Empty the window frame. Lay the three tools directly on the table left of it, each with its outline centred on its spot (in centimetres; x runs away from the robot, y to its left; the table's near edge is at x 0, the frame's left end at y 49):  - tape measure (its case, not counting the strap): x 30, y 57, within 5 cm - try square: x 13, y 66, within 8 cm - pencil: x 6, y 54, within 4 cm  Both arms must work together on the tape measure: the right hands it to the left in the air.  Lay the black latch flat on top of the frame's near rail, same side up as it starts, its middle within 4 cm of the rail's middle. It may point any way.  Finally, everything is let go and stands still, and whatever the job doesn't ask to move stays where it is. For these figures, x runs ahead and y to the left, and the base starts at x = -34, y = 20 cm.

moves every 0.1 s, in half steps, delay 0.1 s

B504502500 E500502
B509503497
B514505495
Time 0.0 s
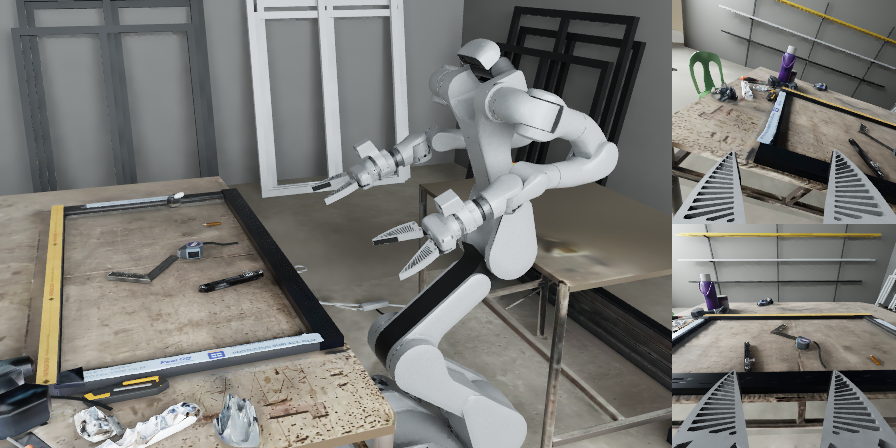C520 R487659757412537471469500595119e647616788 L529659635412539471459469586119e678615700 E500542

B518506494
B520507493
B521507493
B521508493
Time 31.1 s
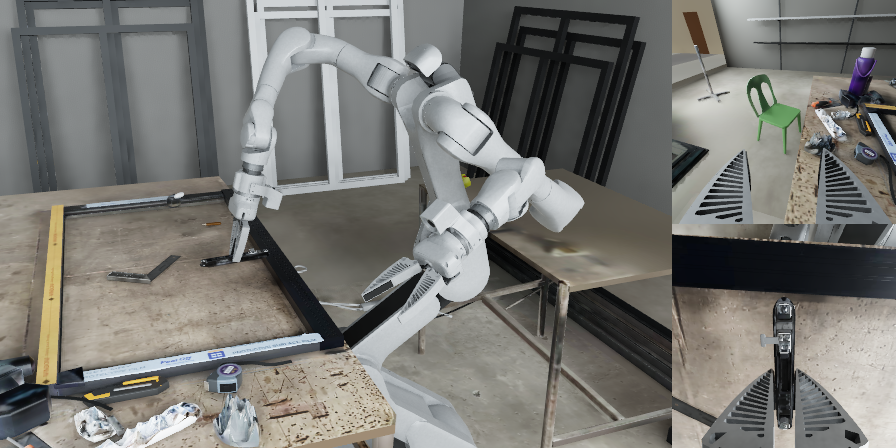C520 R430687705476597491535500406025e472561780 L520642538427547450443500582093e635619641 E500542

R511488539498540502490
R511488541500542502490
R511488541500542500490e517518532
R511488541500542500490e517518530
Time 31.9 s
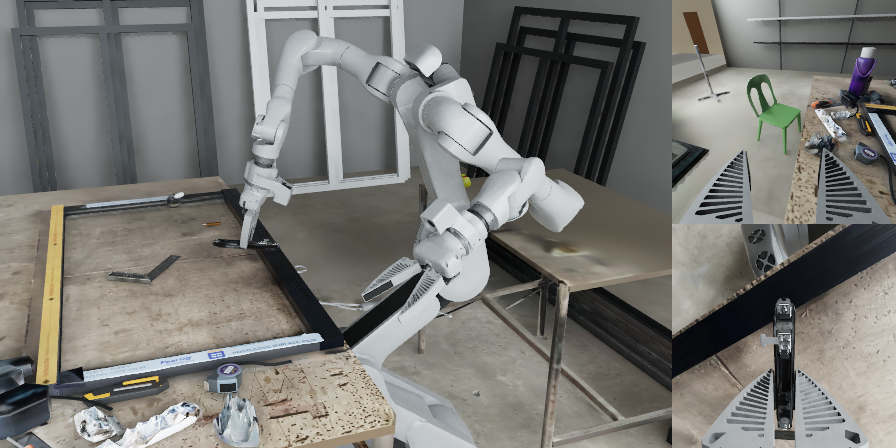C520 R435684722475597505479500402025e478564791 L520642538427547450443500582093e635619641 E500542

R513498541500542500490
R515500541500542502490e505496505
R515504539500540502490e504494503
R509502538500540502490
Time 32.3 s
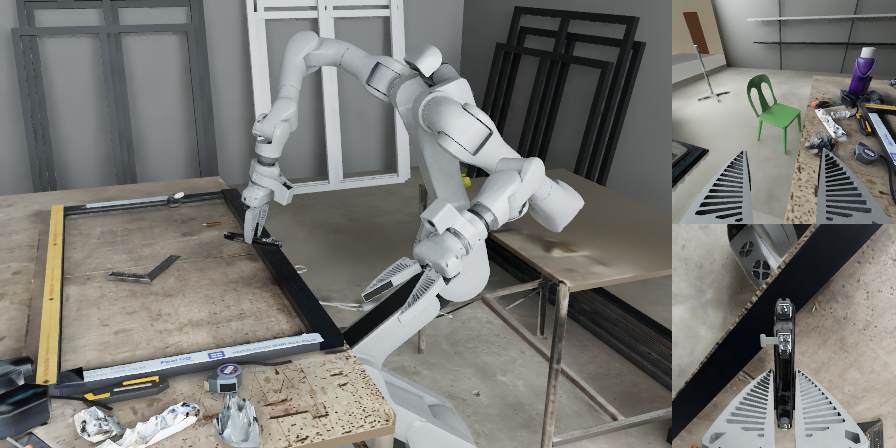C520 R439684730478597513451500413025e480565793 L520642538427547450443500582093e635619641 E500542

R511504541500540502490
R515508541500540500490
R517512542500542500490
R517514542500542500490e500510502
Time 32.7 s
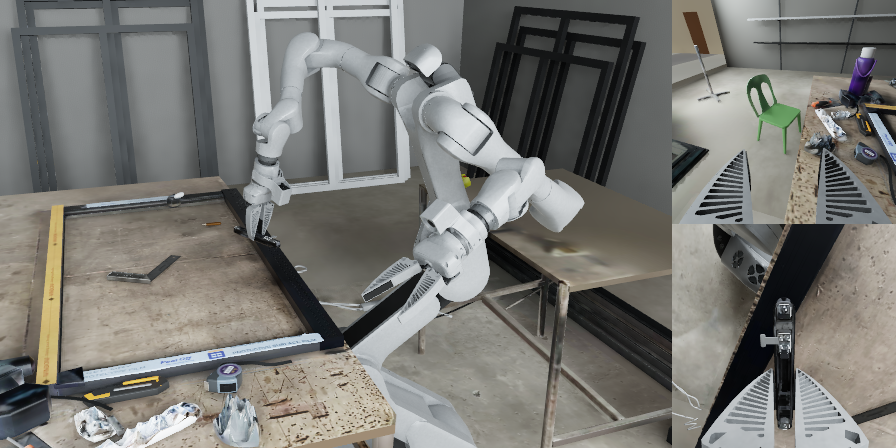C520 R441684739481596519429500430025e480567794 L520642538427547450443500582093e635619641 E500542

R519514542500542500490e502510502
R512512543500540500490
R511514541500540502490
R513518541500540500490
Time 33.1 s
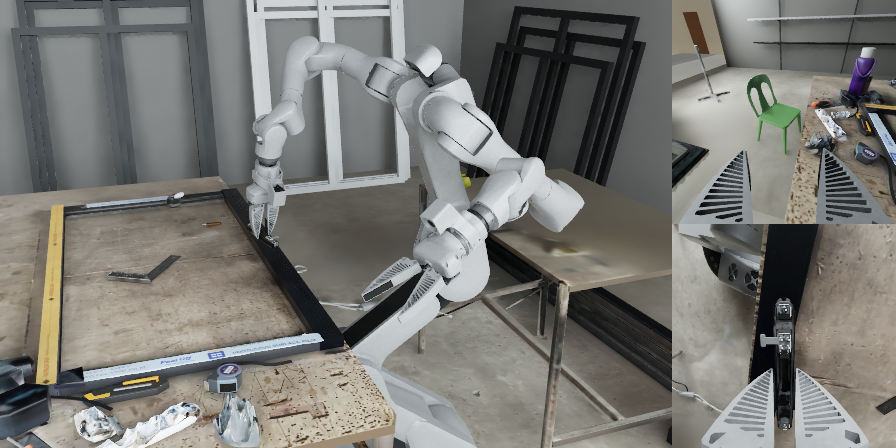C520 R445687747488597523412500452025e481570795 L520642538427547450443500582093e635619641 E500542

R514524543500526500490
R514528543500514500490
R509528526
R502528509
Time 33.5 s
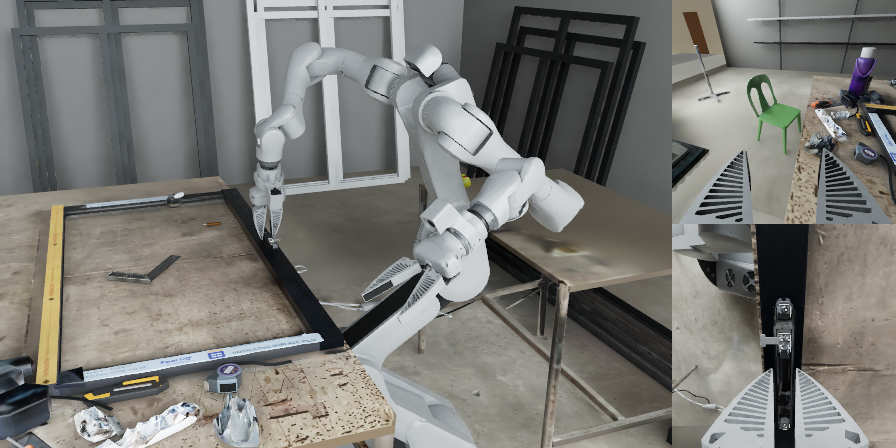C520 R448691754492597524406500467025e483575798 L520642538427547450443500582093e635619641 E500542

R499520504502500500524
R495508503502500500524
R494502501500500502522
R496500501500500502505
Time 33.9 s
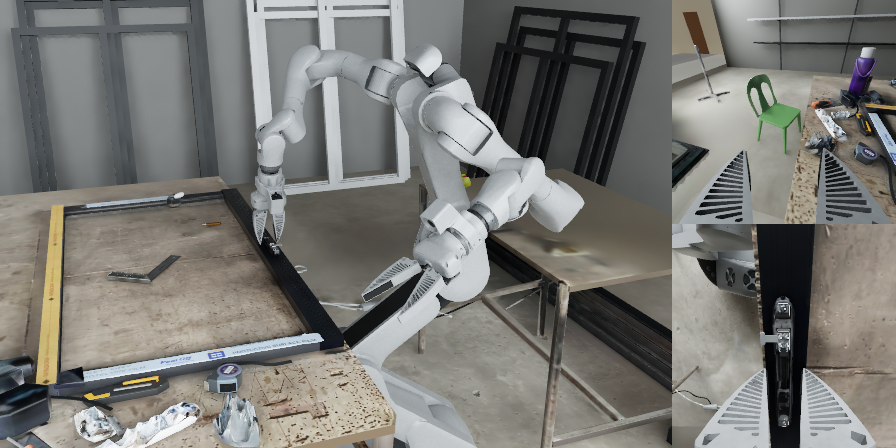C520 R448694755492597525406501467044e483576798 L520642538427547450443500582093e635619641 E500542

hold
hold
hold
R500476500
R500452500
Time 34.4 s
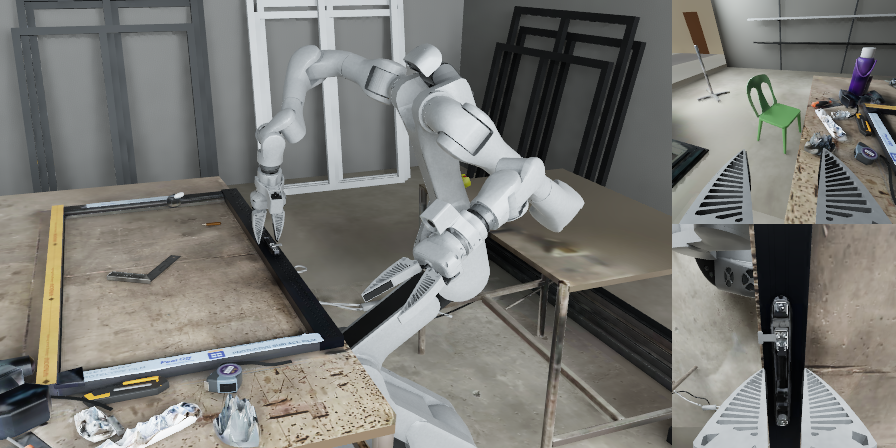C520 R448693755492597525406500467047e484575799 L520642538427547450443500582093e635619641 E500542

R494416499
R492392499
R489424494e513444505
R489468494e504468499
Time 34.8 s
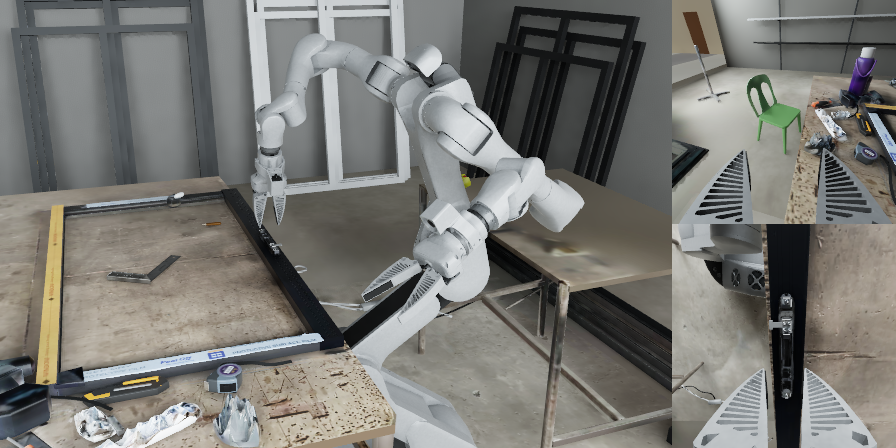C520 R449680756493596525405501468047e486568800 L520642538427547450443500582093e635619641 E500542

R494492497
hold
hold
hold
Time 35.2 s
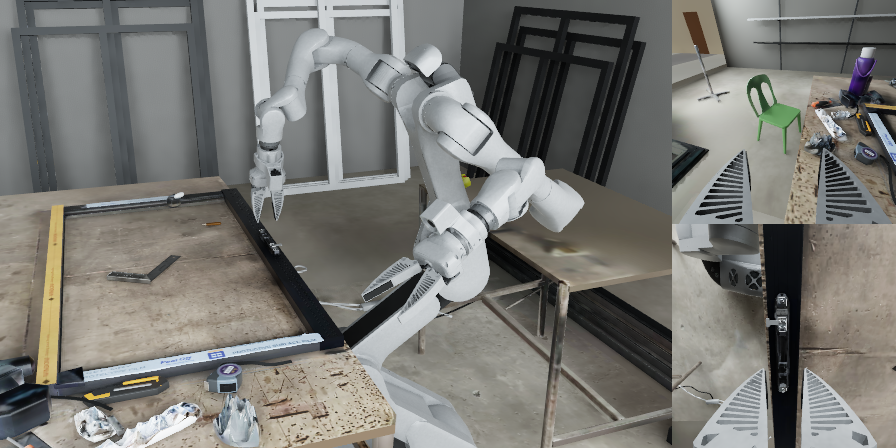C520 R448677755491596525406500467047e487565800 L520642538427547450443500582093e635619641 E500542

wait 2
R496502501498502500500e502502502
R489510502494510499500e503508505
R477520506490522498500e507516507
R466528510484534497500e508524512
R457538514478544496500e514530515
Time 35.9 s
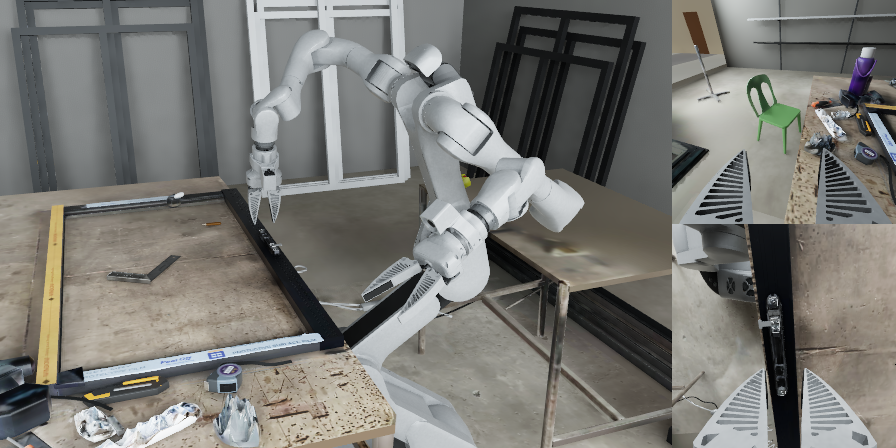C520 R445679755495598520403499477047e487567801 L520642538427547450443500582093e635619641 E500542

R443540520474552499500e517536517
R429542530471560503500e521540520
R419542544469568504500e525542521
R407538562468574506500e527542521
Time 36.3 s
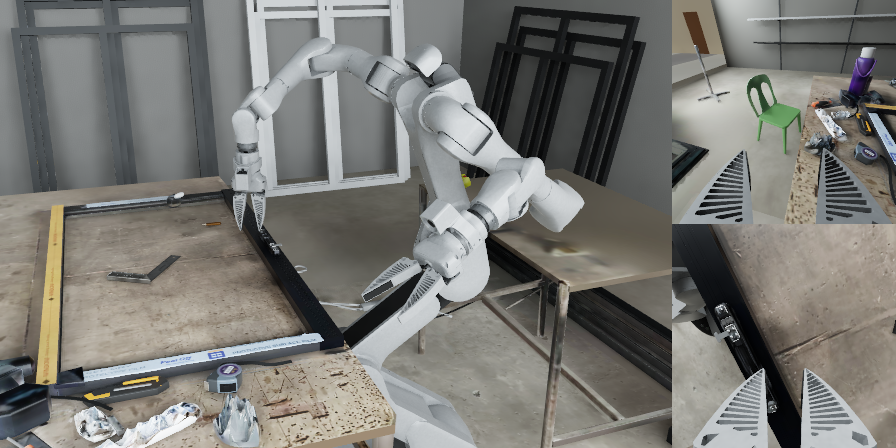C520 R433686759499600502401499515047e491573805 L520642538427547450443500582093e635619641 E500542

R399532585470578511500e529540520
R396528611473580515500e533538520
R400520636476580518500e533536518
R412512659481578517500e534534516
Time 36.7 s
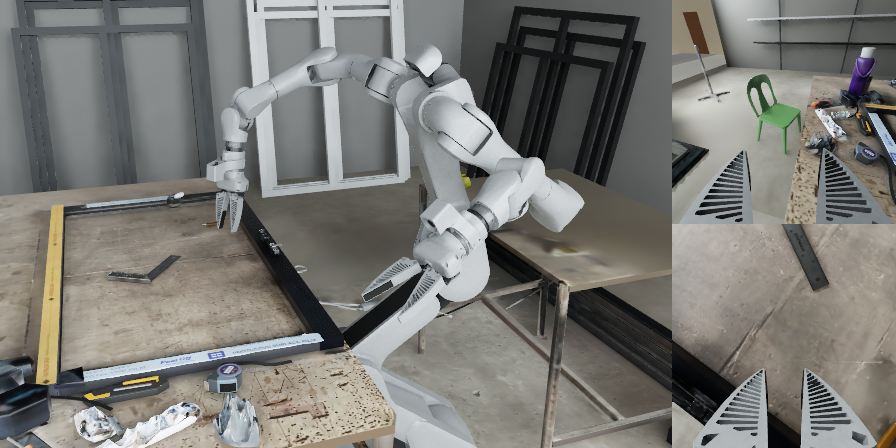C520 R412691775486598484423499564047e497580808 L520642538427547450443500582093e635619641 E500542

R428508672487574518500e532530516
R450508672491568517500e530524514
R467502655494556513500e526518511
R479496624496542511500e519512508
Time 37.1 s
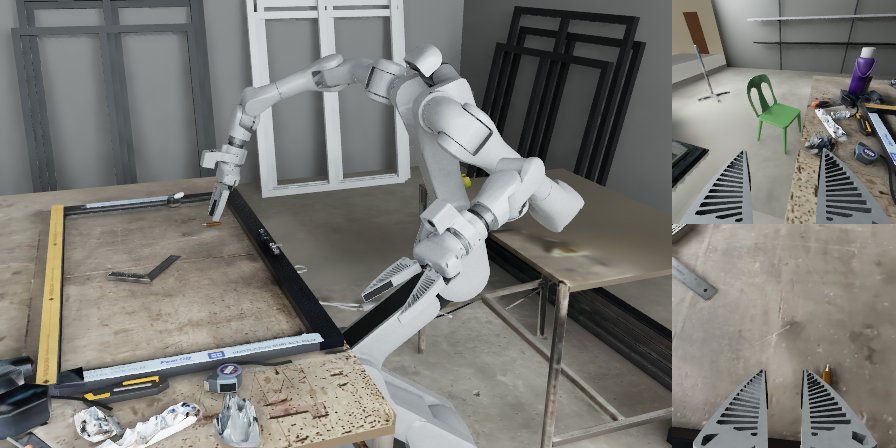C520 R397692806466593486462500593047e502585811 L520642538427547450443500582093e635619641 E500542

R495502580499526506500e513508505
R501502537500510502500e508504503
R502502509
R504502503
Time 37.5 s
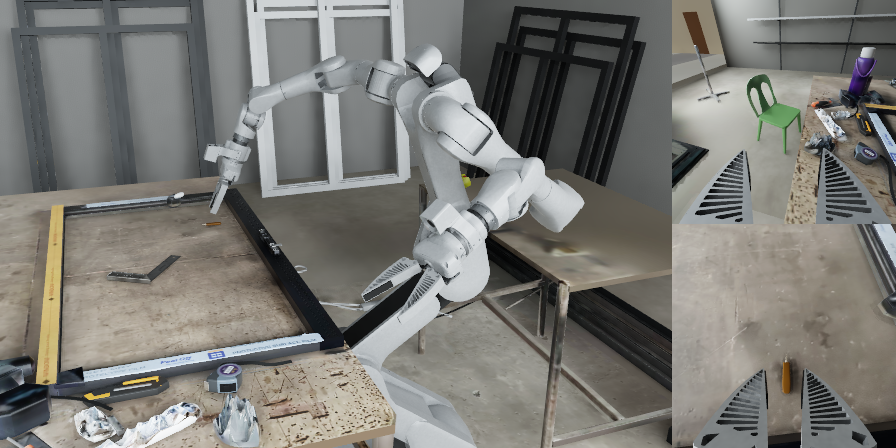C520 R395691819461591491477500597047e504586812 L520642538427547450444500583093e634619641 E500542

hold
hold
hold
hold
hold
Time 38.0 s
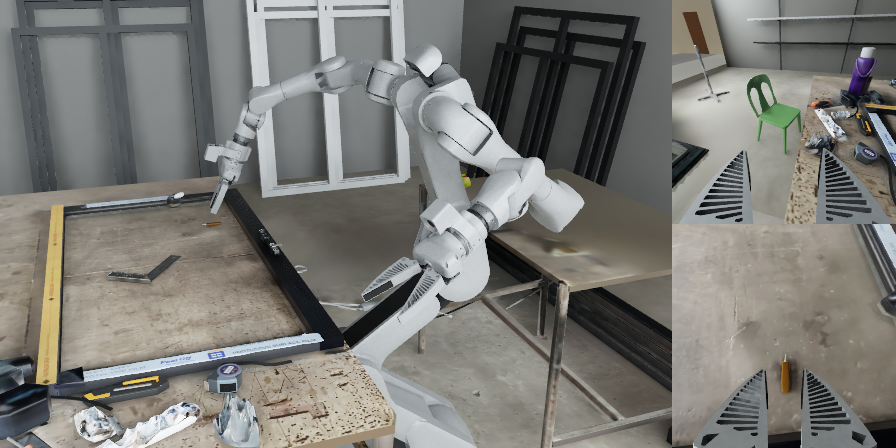C520 R396691820461591491477500597047e504587812 L520642538427547450444500583093e634619641 E500542

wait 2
R498520502
R497534504500498500500
R499538506
R501532504
R502528502
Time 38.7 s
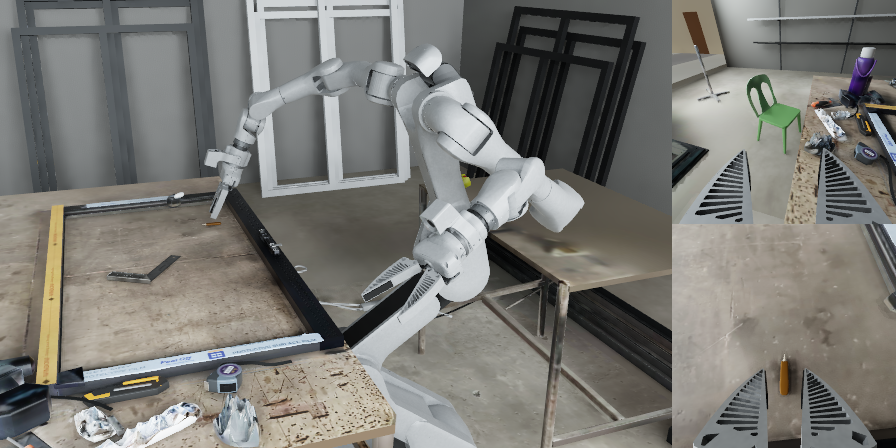C520 R395697820460591490476500597047e503588811 L520642538427547450444500583093e634619641 E500542

R502524502
R502520502
R500512502
R500510502e492490497
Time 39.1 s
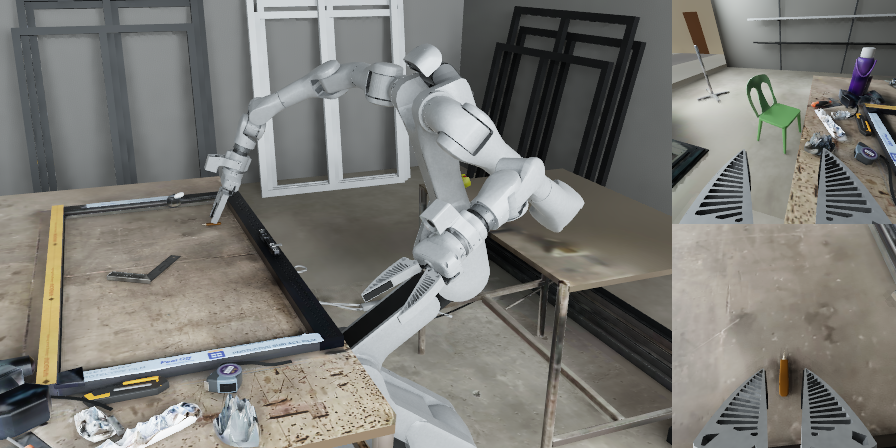C520 R395701820461591490476500597047e502589811 L520642538427547450444500583093e635619641 E500542

R500510500e492490497
R482494497
R490498500
R499506506
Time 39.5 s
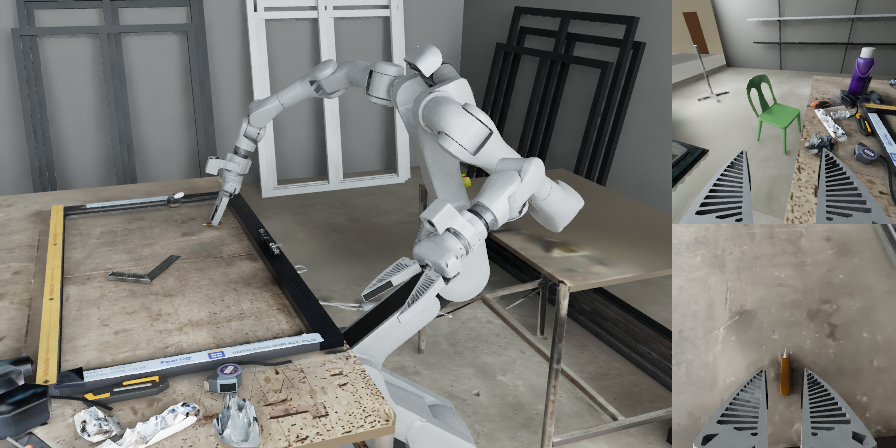C520 R395702820461591490476500597047e501588810 L520642538427547450444500583093e635619641 E500542

R499508504
R500506502
hold
hold
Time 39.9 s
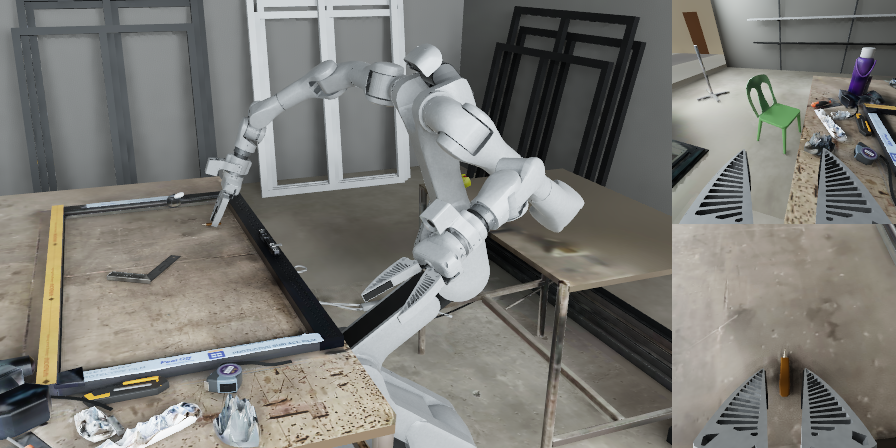C520 R395703820461591490476500597047e501589810 L520642538427547450444500583093e635619641 E500542

hold
hold
R500500502500498500460
R500500502500498500460
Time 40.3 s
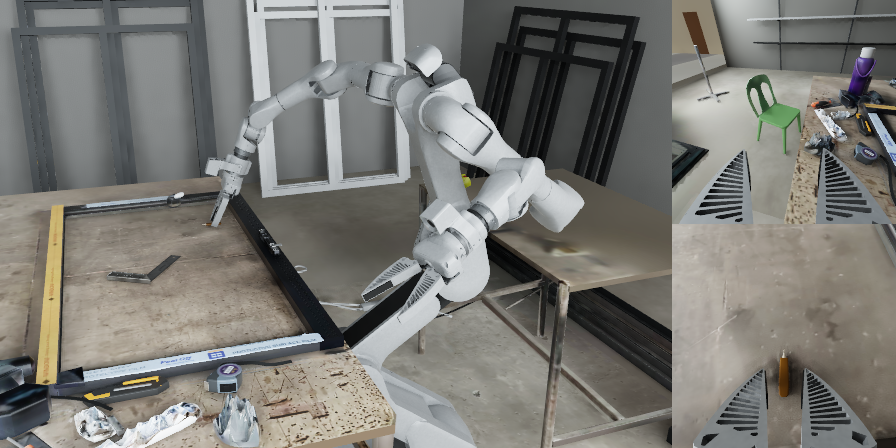C520 R395703820461591490476500597039e501589810 L520642538427547450444500583093e635619641 E500542

R502500502502500500470
R502502500502500500488
R502500498500500500488
R502500500500500498488
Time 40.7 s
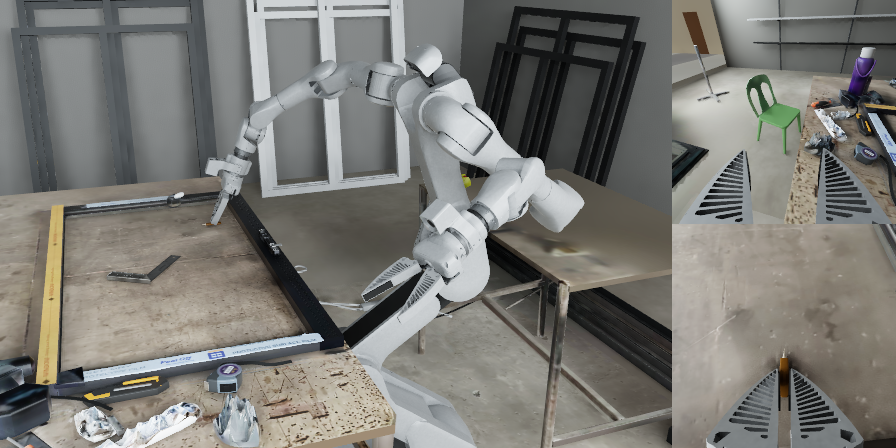C520 R395703821460591491476499597012e501588810 L520642538427547450444500583093e635619641 E500542

R500478500
R500456500
R496426497
R494408497
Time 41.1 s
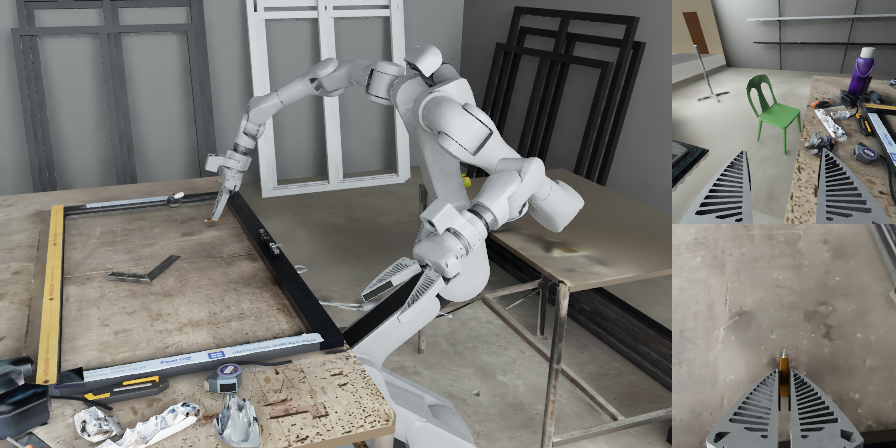C520 R396700821462592491476499597012e501587810 L520642538427547450444500583093e635619641 E500542

R492434497
R491470494
R496494497
R498498498
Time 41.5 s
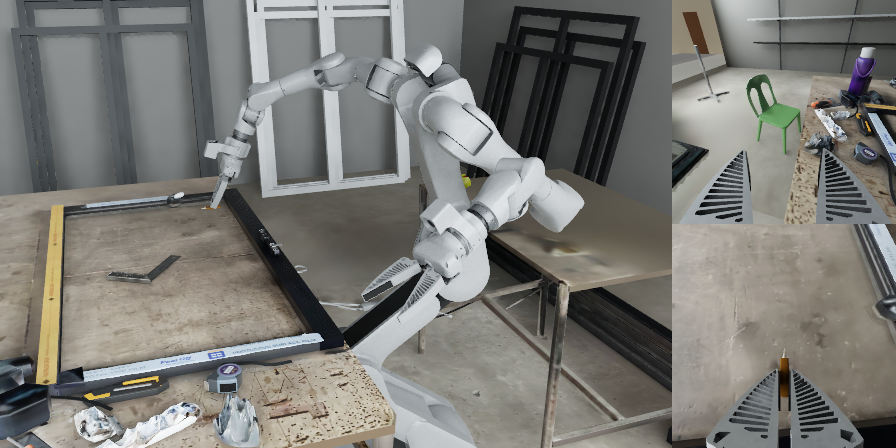C520 R396689821461592491476499597012e504584812 L520642538427547450444500583093e635619641 E500542

R496498497
R496496497
R498498498
R498498500
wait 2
